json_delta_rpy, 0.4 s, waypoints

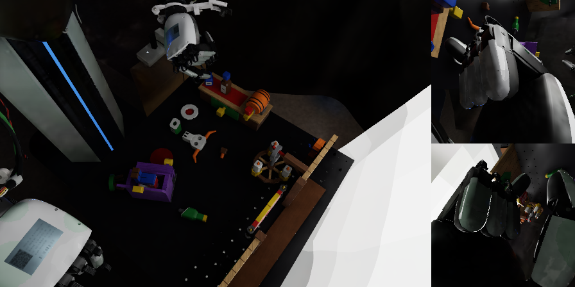R 429 -281 216, -1 42 -91, -100 -2 0, 22, tips 38 96 69, 40 48 74, 24 75 5, 40 72 -8, 55 71 -20. L 300 196 101, 28 17 -95, 50 -87 -1, 30, tips 17 -100 81, 18 -44 83, 14 -73 18, 31 -74 7, 48 -74 -3. Camera 628 -214 665, -28 38 -88, 80 59 0

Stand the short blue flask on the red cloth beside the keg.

{"right": {"position": {"x": 0.1, "y": 0.3, "z": 0.2}, "rotation": {"roll": 0.1, "pitch": 0.0, "yaw": 0.0}, "grip": 0.29, "thumb": {"thumb_x": 0.0, "thumb_y": -0.6, "thumb_z": -0.1}, "index": {"index_x": 0.0, "index_y": 0.3, "index_z": -0.1}}, "left": {"position": {"x": 4.1, "y": 5.3, "z": -28.2}, "rotation": {"roll": 0.1, "pitch": -0.9, "yaw": 3.5}, "grip": 0.30, "thumb": {"thumb_x": 0.1, "thumb_y": 0.5, "thumb_z": -0.1}, "middle": {"middle_x": -0.1, "middle_y": 0.0, "middle_z": -0.1}}}
